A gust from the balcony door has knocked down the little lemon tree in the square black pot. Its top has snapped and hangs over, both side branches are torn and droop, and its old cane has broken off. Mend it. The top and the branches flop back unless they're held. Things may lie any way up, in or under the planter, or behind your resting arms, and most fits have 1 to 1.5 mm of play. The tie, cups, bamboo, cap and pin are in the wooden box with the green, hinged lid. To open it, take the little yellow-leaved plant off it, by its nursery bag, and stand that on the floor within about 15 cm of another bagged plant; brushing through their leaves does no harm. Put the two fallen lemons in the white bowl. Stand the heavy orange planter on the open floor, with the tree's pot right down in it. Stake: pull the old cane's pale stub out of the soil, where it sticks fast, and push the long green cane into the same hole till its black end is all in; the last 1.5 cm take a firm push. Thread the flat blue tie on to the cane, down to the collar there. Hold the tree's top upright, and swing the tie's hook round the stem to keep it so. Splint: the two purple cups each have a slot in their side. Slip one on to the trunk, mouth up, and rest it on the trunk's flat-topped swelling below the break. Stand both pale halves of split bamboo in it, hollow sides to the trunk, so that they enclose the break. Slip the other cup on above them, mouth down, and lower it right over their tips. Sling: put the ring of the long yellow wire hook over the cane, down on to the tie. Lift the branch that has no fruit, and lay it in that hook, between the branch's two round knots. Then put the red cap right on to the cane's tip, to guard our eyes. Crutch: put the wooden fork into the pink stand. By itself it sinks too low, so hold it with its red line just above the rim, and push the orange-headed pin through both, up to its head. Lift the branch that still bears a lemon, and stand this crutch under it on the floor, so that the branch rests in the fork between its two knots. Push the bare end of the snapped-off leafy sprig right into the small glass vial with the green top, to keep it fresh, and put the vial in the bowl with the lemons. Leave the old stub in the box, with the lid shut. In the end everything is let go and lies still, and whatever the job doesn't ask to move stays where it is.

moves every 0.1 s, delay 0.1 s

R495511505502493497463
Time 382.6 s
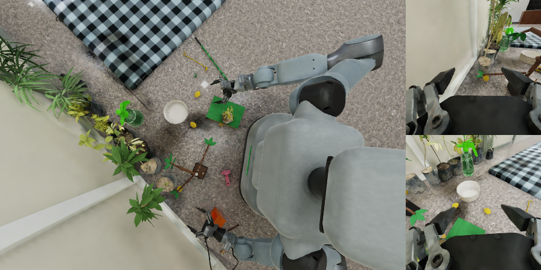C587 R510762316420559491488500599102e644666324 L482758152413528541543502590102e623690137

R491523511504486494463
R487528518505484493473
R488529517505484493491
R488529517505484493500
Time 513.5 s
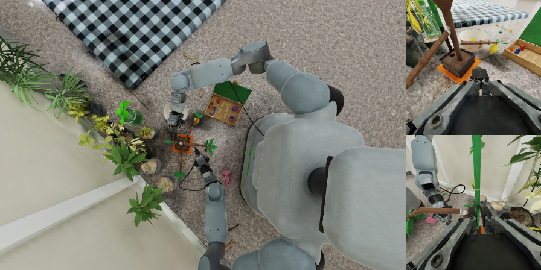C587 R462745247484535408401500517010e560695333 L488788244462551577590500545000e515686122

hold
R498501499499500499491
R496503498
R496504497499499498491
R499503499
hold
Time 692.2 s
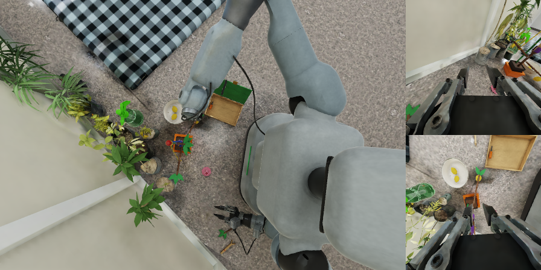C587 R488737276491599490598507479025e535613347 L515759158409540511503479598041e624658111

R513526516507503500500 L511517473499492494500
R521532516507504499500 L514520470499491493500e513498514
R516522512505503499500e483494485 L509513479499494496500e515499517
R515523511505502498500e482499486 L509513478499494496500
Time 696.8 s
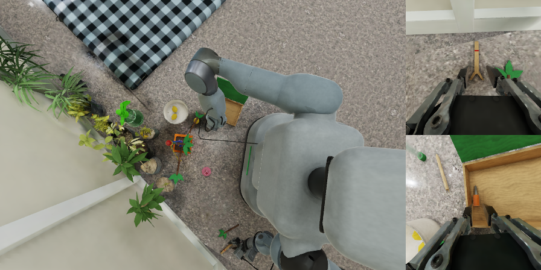C587 R514809306494593536590520461025e503655309 L543812086452577458433499574041e625676122

R501508503 L496506497
R501507503 L497506497
R501507503 L497506497
R501508502 L496506497
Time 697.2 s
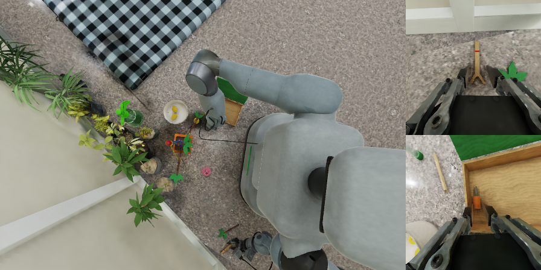C587 R513812307494593536590521461025e503657308 L542814084452577458433499575041e623678122

R501505501500501500476 L497504498500501500460
R501502500500501500476 L499501499500501500460
R501501500500500500485 L501501500500500499472
R501501499500500500486 L501500500500500500491
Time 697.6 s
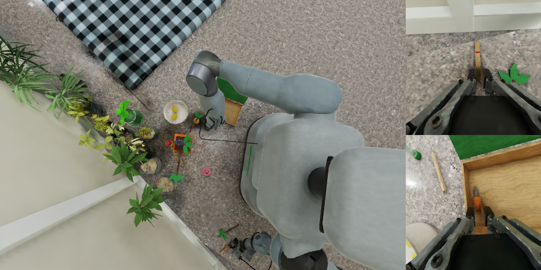C587 R513814308494593536590521461015e503658308 L540815084451577458434499575010e622679122

R501500499500500500486 L501500500500501500491
L501500500500501500491
hold
hold
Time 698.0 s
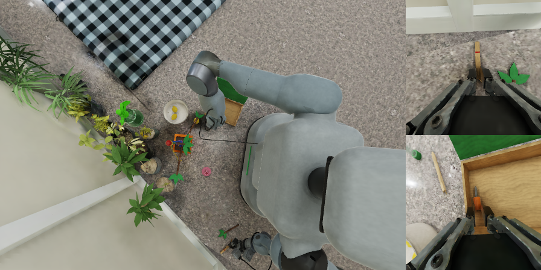C587 R513814308494593536590521461015e503657309 L541815084451577458434499575010e622678122

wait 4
R501483500499501499490 L500484501
R501465500499502499490 L499467501
R498460500499508498490 L496464505502498500491
R499465499498514495490 L493470511505496501491
R497473498498516495490 L490473520508493501491
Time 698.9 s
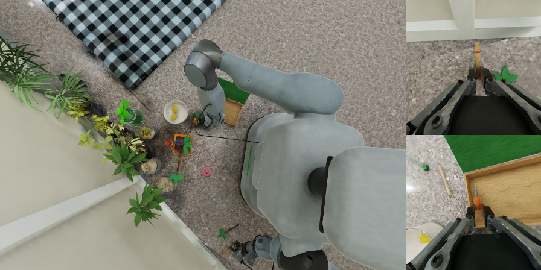C587 R515802308501594535587517453015e503647313 L541805085452578459433498574011e626670120

R495479499498516496490 L490474525510491501491e507482497
R496487499499511498490e496482495 L489480522508494501491e504487497
R494489500499510498490e494483490 L490481521508494500491
R497488499499511497490 L490478524510492501491
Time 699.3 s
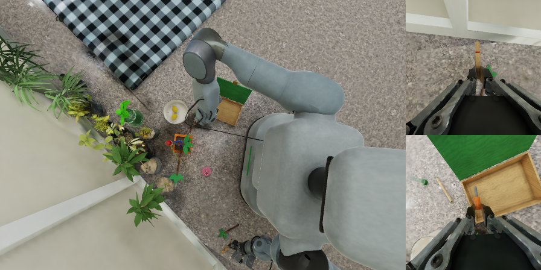C587 R516794307514594531576510435015e503639315 L539797094457583464425489565011e629664119

R495488502500511498490 L489477524510493502491
R496490497499512497490 L491478523510492501491
R496491494499513497490e496489491 L490477525510491500491
R494493495500511498490e494489487 L489478524509492501491
